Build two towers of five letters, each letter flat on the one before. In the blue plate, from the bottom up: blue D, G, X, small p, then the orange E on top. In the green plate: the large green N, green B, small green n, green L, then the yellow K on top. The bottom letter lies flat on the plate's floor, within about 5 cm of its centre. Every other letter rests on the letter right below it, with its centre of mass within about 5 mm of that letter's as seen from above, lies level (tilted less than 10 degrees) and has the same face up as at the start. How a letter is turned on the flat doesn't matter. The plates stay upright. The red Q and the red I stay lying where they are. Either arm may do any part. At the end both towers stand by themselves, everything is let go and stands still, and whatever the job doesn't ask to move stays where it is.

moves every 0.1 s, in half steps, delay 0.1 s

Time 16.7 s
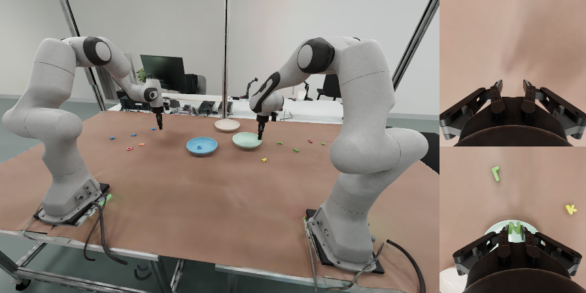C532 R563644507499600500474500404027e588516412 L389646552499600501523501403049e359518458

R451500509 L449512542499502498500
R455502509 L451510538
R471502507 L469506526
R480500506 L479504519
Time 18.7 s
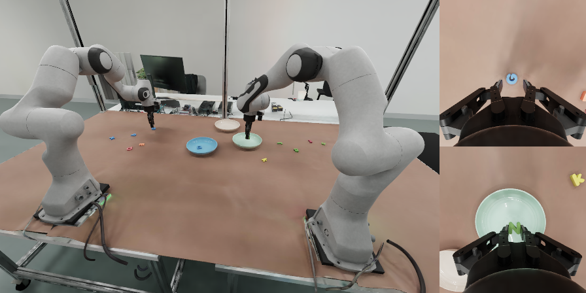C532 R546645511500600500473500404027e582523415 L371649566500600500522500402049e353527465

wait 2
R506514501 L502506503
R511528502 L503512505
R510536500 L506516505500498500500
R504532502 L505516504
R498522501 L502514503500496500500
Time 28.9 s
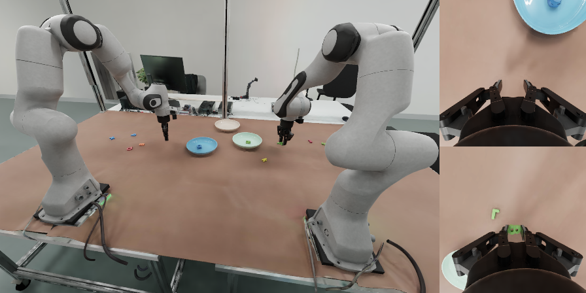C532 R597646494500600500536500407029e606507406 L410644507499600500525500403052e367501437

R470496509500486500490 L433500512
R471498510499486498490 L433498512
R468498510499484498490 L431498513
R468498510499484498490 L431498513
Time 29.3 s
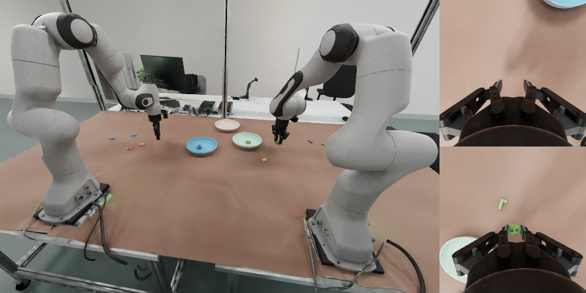C532 R590645496500600500546500411029e604508407 L396644510499600500525500403052e362500437

R470496509500486500490 L431500513
R472496509500486500490 L433500512
R470498509499484498490 L433500512
R468498510499484498490 L433498512
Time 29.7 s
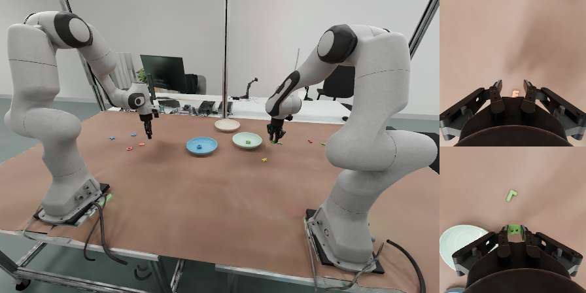C532 R584644497499600500556501417029e602509408 L381644513499600499524500403052e357499437

R468498510499486498490 L431498513
R469498511499486498490 L431500513
R471498510499484498490 L433500512
R468500510499484498490 L434500513
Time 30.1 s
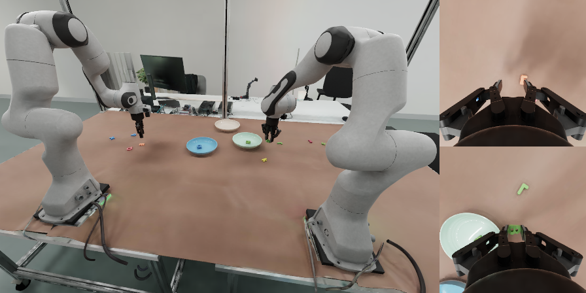C532 R576644499500600500565500424029e601510409 L367644516499600499525500403052e353499438

R470500509500486500490 L434500513
R468500510500486500490 L432500514
R469500511499484498490 L432500514
R469500511499484498490 L434502516
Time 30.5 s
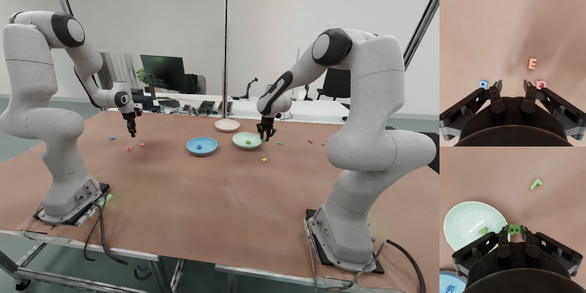C532 R570644501499600500573501432029e599512410 L352644519499600500524500403052e348499439

R468502510499486498490 L434502516
R470502509499486498490 L434502516
R470502509499486498490 L432500514
R467500512500484500490 L432500514
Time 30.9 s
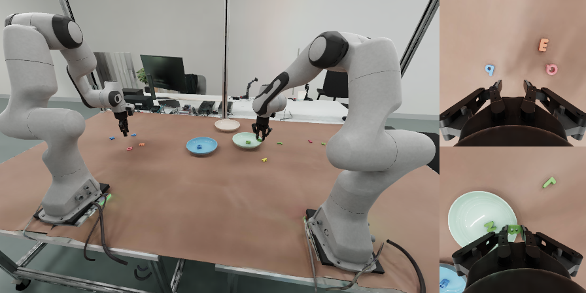C532 R563644502499600500580500440029e597514412 L338644522499600500524500403052e344500441

R469500511499484498490 L432500514
R471502510501486497490 L435502515
R468504510501486497490 L435502515
R471504507500486500490 L440500514
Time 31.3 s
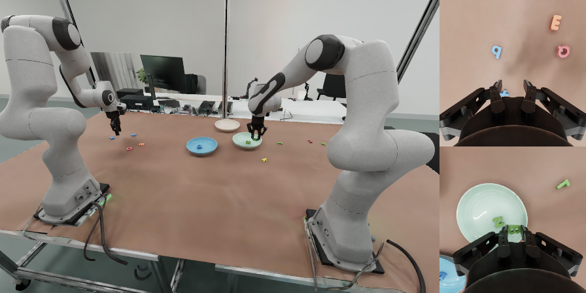C532 R556644504500600500586500450029e595516414 L324644525499600500524500403052e340502442

R483504507499492498490 L461500510
R486502507499494498490 L471500507
R481502508 L476502507
R476502507500496500490 L468502507
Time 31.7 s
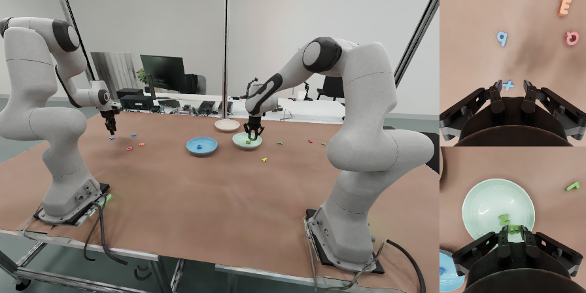C532 R551644505499600500589501454029e594518415 L316644527499600500524500403052e337503444

R483502507499496498490 L472500505
R489502505 L483500504
R489502505501498497490 L486500505
R491502504 L486502505
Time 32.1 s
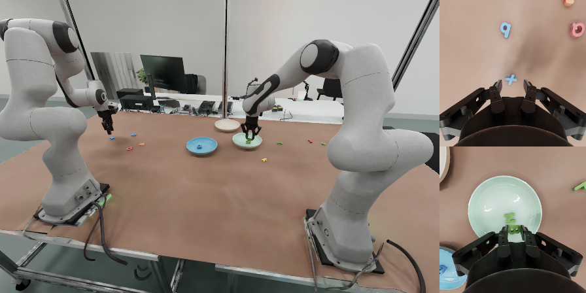C532 R548645506499600499590500457029e593519416 L312644528499600500524500403052e335504445

R491502504502498499490 L486500505
R492502506 L488500503
R492504506499498498490 L487500502
R495502503 L493502500
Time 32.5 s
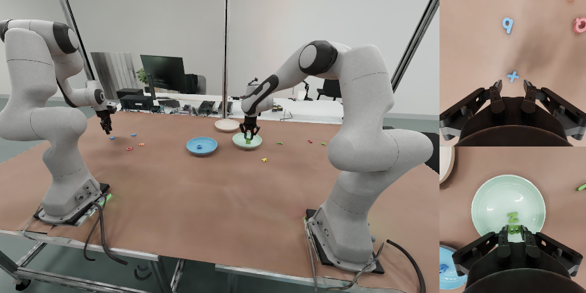C532 R546645507499600500591501458029e592520416 L309644529499600500524500403052e334504445

hold
R504500502
hold
hold
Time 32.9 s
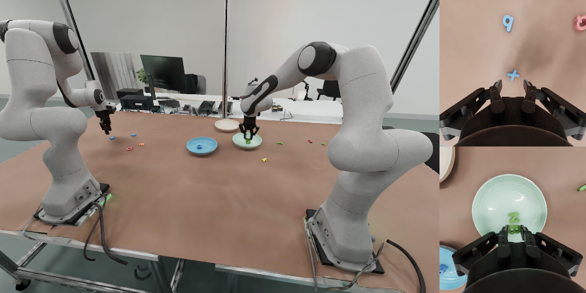C532 R546645507500600499591500458029e591521417 L308644529499600500524500403052e334504445

hold
hold
hold
R503502508 L506514501502486499500
R505504514 L511528502502470499500
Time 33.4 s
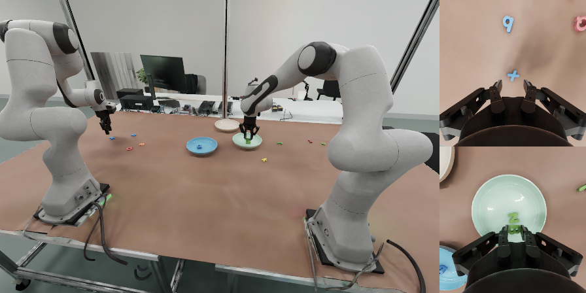C532 R546645507500600499591500458029e591521417 L309645529500600500528500404052e334505446

R505508518 L510538500500464500500
R506510515 L506534501498464501500
R505512514 L499524503500464500500
R505514511 L499522503501466502500
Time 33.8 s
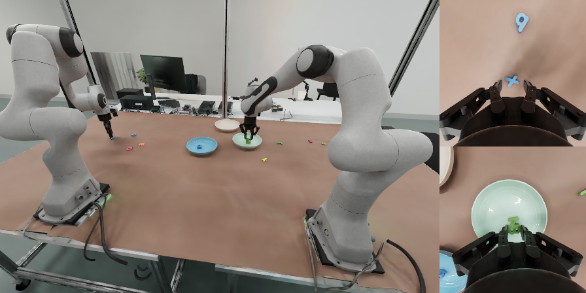C532 R547647510500600499591499458029e591524419 L310652529500600499553499415052e336508450

R503516508 L500520500501466502500
R502518506 L500516500500464500500
R499514506 L498510501500480500500
R501512504 L498506501
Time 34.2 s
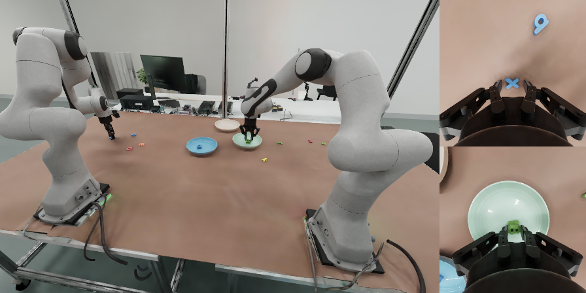C532 R548651511500600499591499458029e591526420 L310655529500600500570500429052e337510452

R499508503503498501515 L501504502501500502460
R499504503503498501515 L498502501501500502460
R500504500501500502515 L497502499500500500460
R500502500500500500508 L499502498500500500460
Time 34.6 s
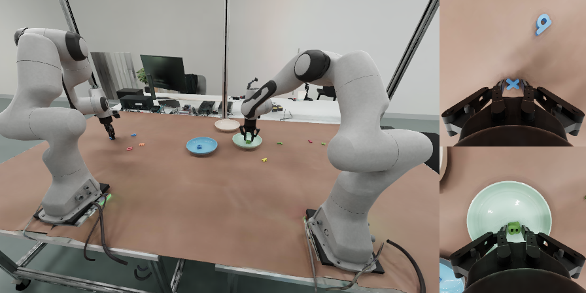C532 R548652511500600500591500458044e591527420 L311656529500600500570500428032e337511453

L500500500500500500469
L500500500500500500472
R500488500 L500486500500500500472
R500478500 L502472499500500500472
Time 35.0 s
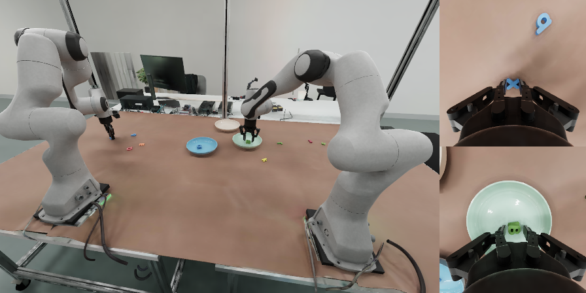C532 R548652512500600500591500458043e592526420 L311655529500600500570500428028e338510452

R513464498 L520460494
R524462496498502501500 L536458485
R543472495 L555474482
R550484495498502501500 L561486480
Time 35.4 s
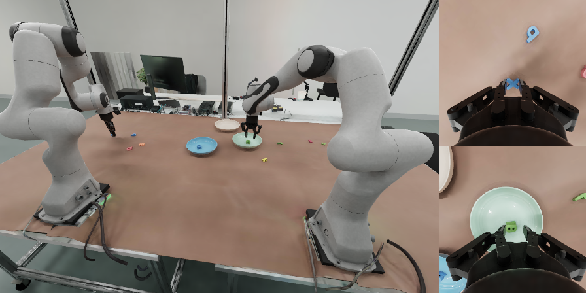C532 R553645512500600500590500457043e594522418 L318648528501600500570500428028e340506448

R553494493 L564492481
R552496494501502502500 L563490482
R553496496 L563488482
R554498495501504502500 L563490482
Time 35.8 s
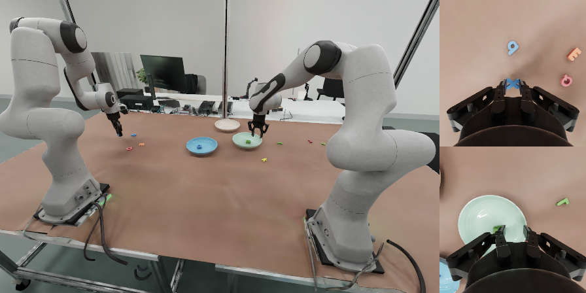C532 R564644511500600500590499456043e598519417 L331646524501600500570500428028e345502444

R553498496 L565494482
R553498496 L567494481
R553498496500502500500 L564496481
R553498496 L564496481
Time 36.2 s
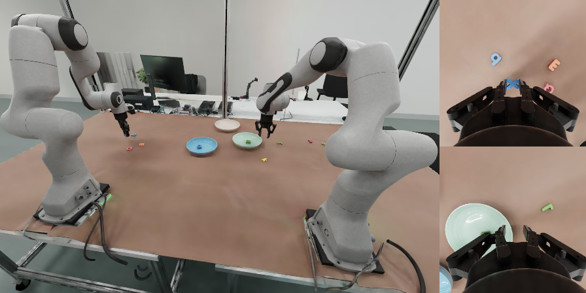C532 R576644511500600499589499454043e603517415 L345646521500600500570500428028e350500441

R553500496501502502500 L564496483
R553500496501504502500 L565496482
R555500496 L565496482
R553500496 L564498481
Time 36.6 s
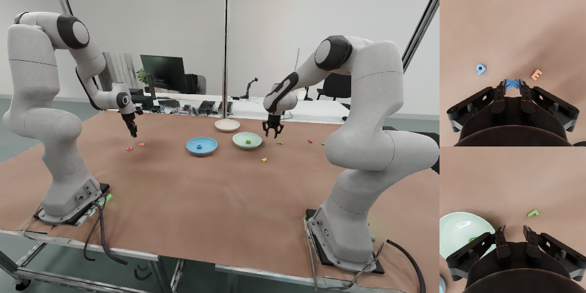C532 R587644510501600500588499452043e607516414 L359645517500600500570500428028e354499438

R551498497501502502500 L564498483
R554500495 L564496483
R553500496501502502500 L565496482
R553500496498504501500 L564496481
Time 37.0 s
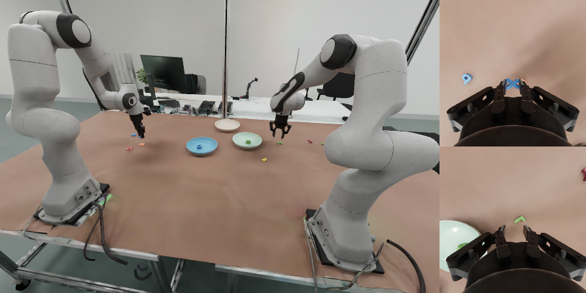C532 R599644510500600500587500451043e611515413 L373645514500600500570500428028e358499436

R552500498 L563496482
R554498497 L564496483
R552500498501502502500 L565496482
R553500496 L566498484
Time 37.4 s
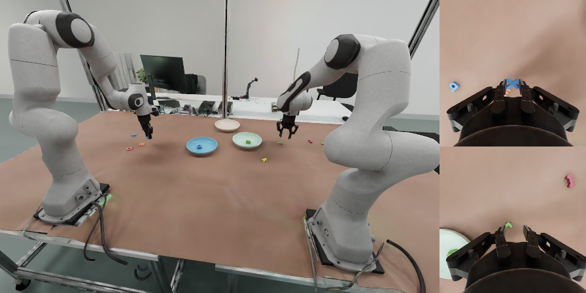C532 R610645509500600499586499449043e615515413 L387644510500600500570500428028e362498435

R553500496501502502500 L565498485
R553500496 L563498486
R552500498500504500500 L565498485
R552500498 L564498483
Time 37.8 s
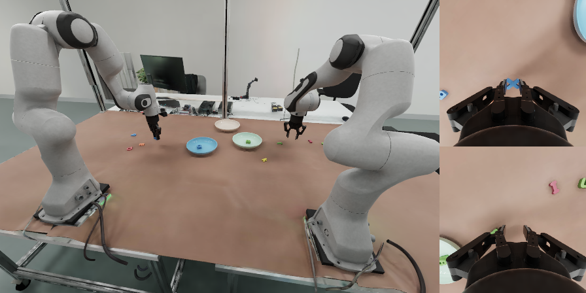C532 R622645509500600499585500447043e619515412 L400644507500600500570500428028e367499433

R552502498 L565498485
R554502497501502502500 L565500485
R555502499 L565498485
R550500500501502502500 L565498485
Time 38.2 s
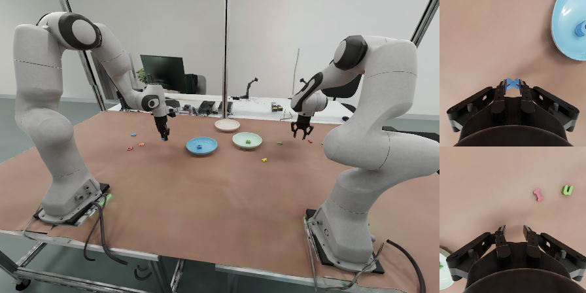C532 R633645508500600500584500446043e623516411 L414644503500600500570500428028e371500433

R550502500 L565498485
R552502498498504501500 L565500485
R555502499 L565500485
R553504500 L566498487
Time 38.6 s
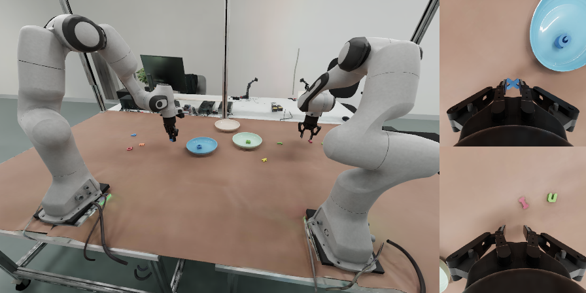C532 R645645508500600499583499444043e627517411 L428644499500600500570500428028e376502432

R550506500501502502500 L566496487
R552508498 L565498485
R553508500501502502500 L565500485
R553508500500504500500 L563500486
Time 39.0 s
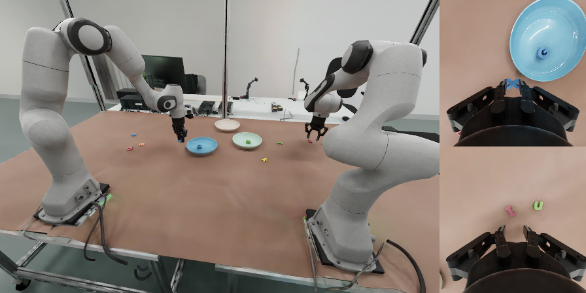C532 R656647507500600500582500443043e631519411 L442643496500600500570500428028e381504432

R552510498 L564498488
R546508500 L557498488
R530504501 L539498493
R524504500 L528500495
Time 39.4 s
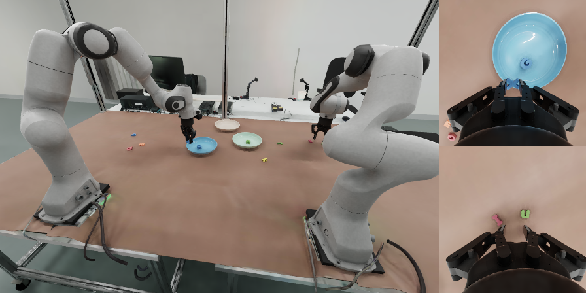C532 R666648507500600500581499441043e635522412 L454643493500600500570500428028e386507431

R520502501501502502500 L527498496
R524504500 L530498494
R522504500 L525500495
R513502501 L516500499
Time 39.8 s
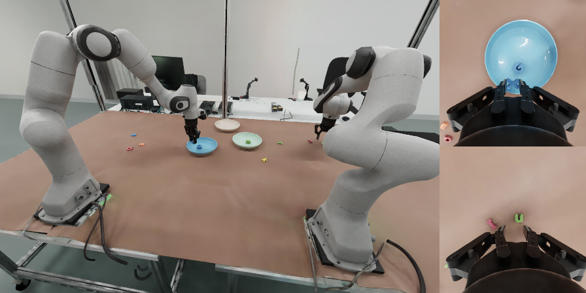C532 R670649507500600500580500441043e637524412 L459643492500600500570500428028e388508431

R508502502 L513500498
R510500500 L515498497
R512502499 L515498497
R512502499 L513500498
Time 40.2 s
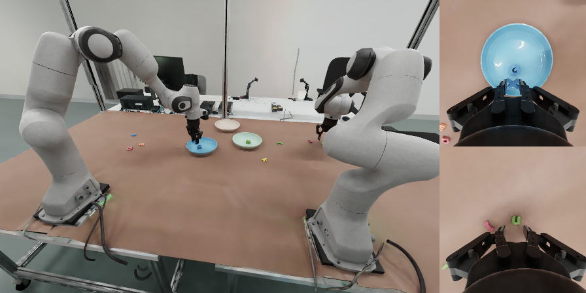C532 R673649507500600500581500441043e638524412 L462643491500600500570500428028e390509431

R510502500 L511500498
R504500499 L504500499
R500500500
hold
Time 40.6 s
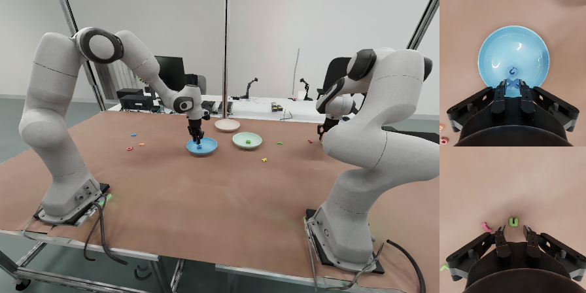C532 R674650507500600500581500441043e638525412 L464643491500600500570500428028e390510431

hold
R501506509 L508506512
R507514517 L519512521
R507520517 L522520521
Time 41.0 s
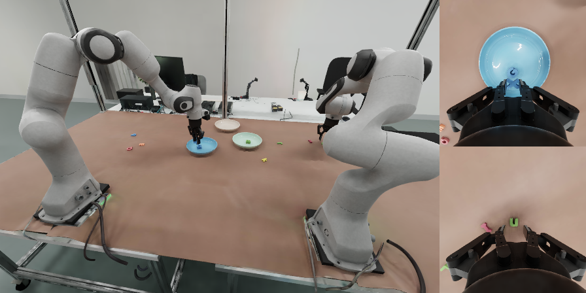C532 R674651508500600500581500441043e639526412 L465644493500600500570500428028e391511432

R505522511 L515522514
R502516503 L504518507
R502512503500502500500 L503516505
R501510502 L502514503
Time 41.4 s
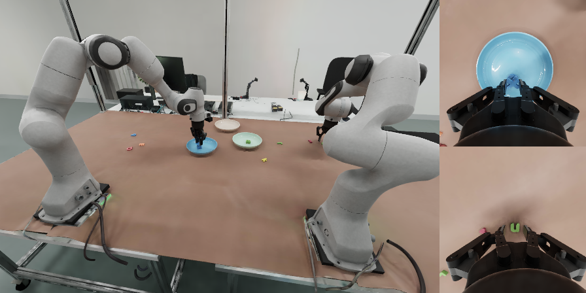C532 R675654509499600500580500440043e639530414 L467648495500600500570500428028e394515434

R501508502 L502512503
R499504503500500500460 L501506502500500500515
R501502502500500500460 L501502502500500500515
R501500502500500500460 L501500502500500500515
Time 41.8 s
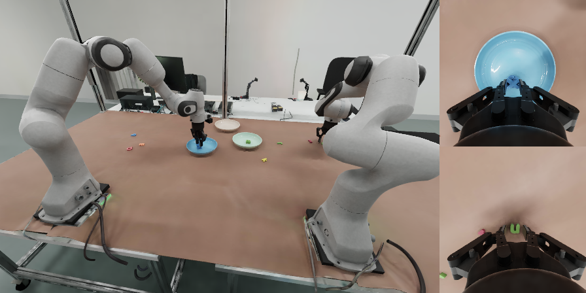C532 R675656509499600500580500440031e640531415 L467649495500600500570500428034e395516435

R501500502500500500469 L501500502500500500509
R501500502500500500478
R500500500500500500479
R498486501500500500479 L498486501
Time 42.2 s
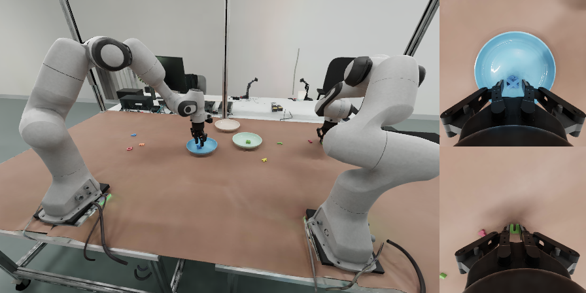C532 R675656509499600500580500440021e639530415 L467649495500600500570500428043e394516435

R497472499 L498470501
R480460499500498500490 L478460507500504500500
R462460497500496500490 L459462511500506500500
R440476497500494500490 L437482518500510500500
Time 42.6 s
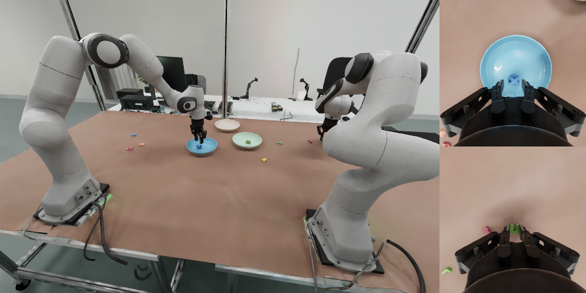C532 R672649510499600500581500442021e637527413 L464643497499600500568500427043e391513434

R433486497500494500490 L434496521500514500500
R432492496500492500490 L435504522500514500500
R435492496500492500490 L435504522499512498500
R435490496500492500490 L435500522501514497500
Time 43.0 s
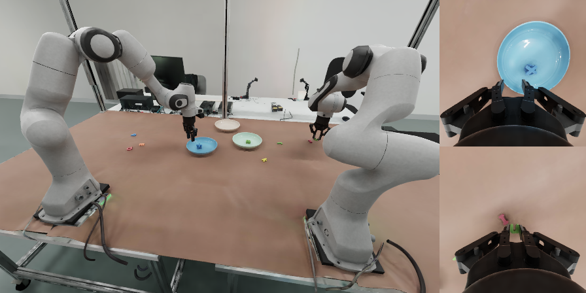C532 R657647509499600499584500446021e632522412 L450643502499600500561500421043e385509435

R435492496502492499490 L434500521501514497500
R433494497502492499490 L433502519502514499500
R433494497502494499490 L436502519500512500500
R433494497500494500490 L435500522500512500500
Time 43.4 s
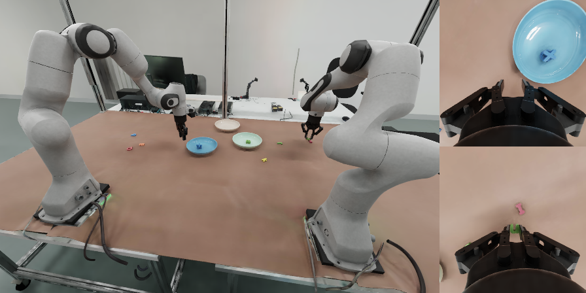C532 R643646509499600499587501451021e628518412 L436643507499600500553500415043e379506437

R435496496500492500490 L435500522500514500500
R435496496502492499490 L435500522502514499500
R436498498502492499490 L434502521501514497500
R433496497502492499490 L434502521501514497500
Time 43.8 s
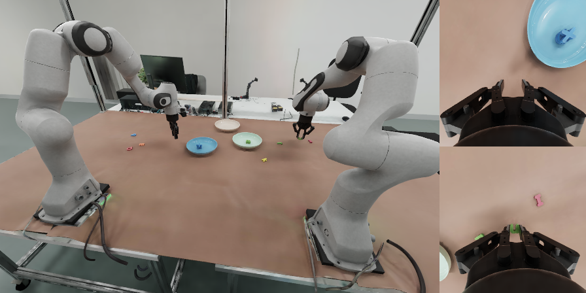C532 R629645509499600499590500457021e623516412 L423644512499600500544500410043e374505438

R433496497500494500490 L435502522499514498500
R436496498500494500490 L437500521500512500500
R433498497500492500490 L439500520500512500500
R434496499502492499490 L434500521502514499500
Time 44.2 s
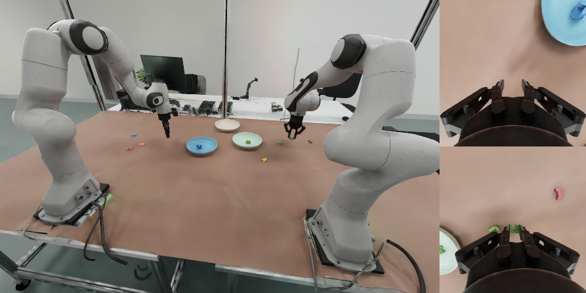C532 R615645509499600499593501462021e618515412 L409644517499600499536500407043e369504440

R433496497502492499490 L434502523502514499500
R435496496502492499490 L434502523500514500500
R436498498500492500490 L435502522500514500500
R436496498500494500490 L435502522500514500500
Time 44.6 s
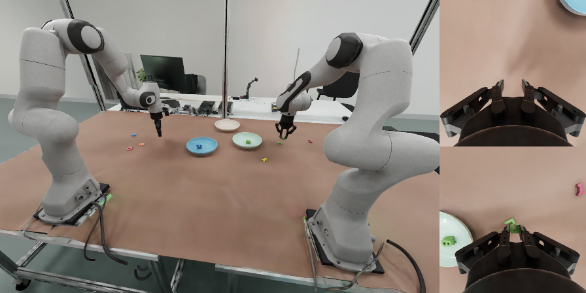C532 R601644508499600500595501468021e613514412 L395645522499600500526500403043e364504442

R434496499500494500490 L435502522500514500500
R434496499499492498490 L435502522500512500500
R434498499499492498490 L436502524500512500500
R435498501500492500490 L435504525500514500500
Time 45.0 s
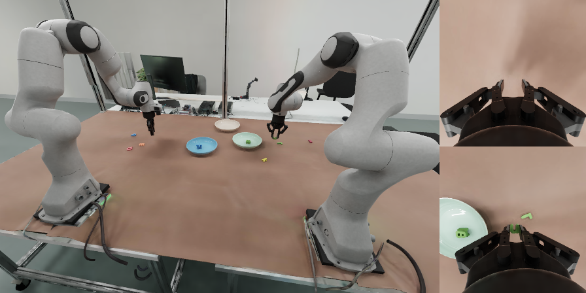C532 R586643508499600499596500473021e609514413 L382645527499600500517500401043e359504444

R435500501500492500490 L435504525500514500500
R435498501502494499490 L436504524500514500500
R432498500502494499490 L436504524500514500500
R432498500500492500490 L436508524499514498500
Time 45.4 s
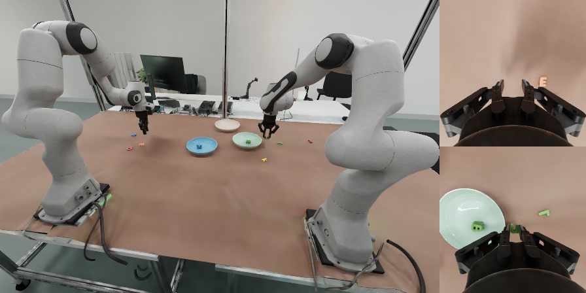C532 R572643508499600500598500479021e604516414 L368646532499600500506500400043e354505447

R435500501500492500490 L436512524499514498500
R436500502499492498490 L439512524499512498500
R440498500500494500490 L447510522500512500500
R460498501 L467506515500508500500
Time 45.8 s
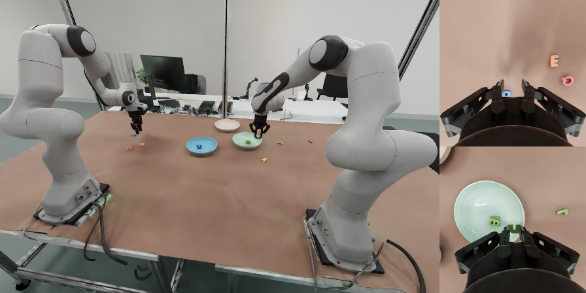C532 R558643507499600499599500485021e599517415 L355648537500600500497500400043e349507450

R472498502500498500490 L473506511502504499500
R474500501 L475506510500504500500
R466500499500496500490 L470506513500504500500
R474498501 L476504511500504500500
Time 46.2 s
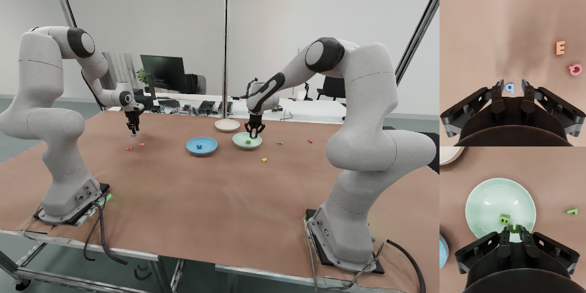C532 R552643507499600499599501487021e597518416 L349649539499600500494500400043e347509452

R484500501 L484502508
R487500502 L488502503500502500500
R483500500500498500490 L486504505499504498500
R486500500 L486504505
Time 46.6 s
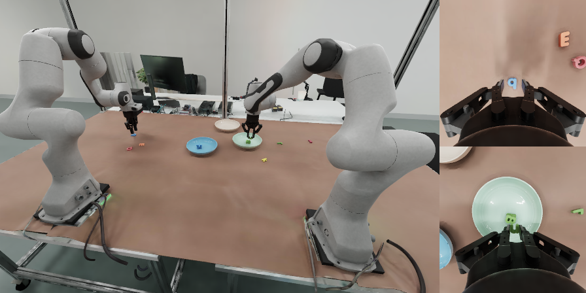C532 R549643507499600499599501487021e595519416 L346650540500600500492500400043e345510453

R487500502 L486502505
R488500501 L491500504
R493500500
hold
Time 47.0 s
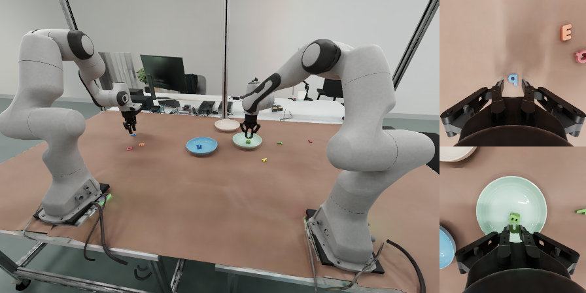C532 R546643507499600499599501488021e594520416 L343650541500600500492500400043e344511453

hold
hold
hold
hold
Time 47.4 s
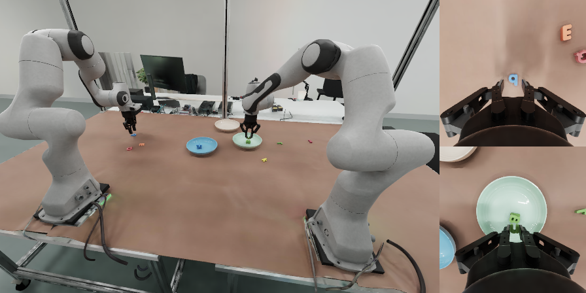C532 R547643507499600499599501488021e594521417 L343650541500600500491500400043e344511454

R502510513 L504512499
R504520527501498497490 L509524499
R504528527 L507526500
R501528516 L502520503
R498518504 L499510503
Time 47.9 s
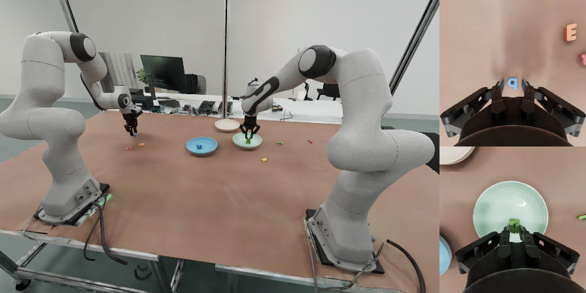C532 R547648511500600499599500488021e594524419 L345654541500600499491499400043e344513455

R501512504 L499508503
R499508503501500502515 L498508501501500502460
R499506503501500502515 L498504501501500502460
R499502503500500500515 L498500501501500502460
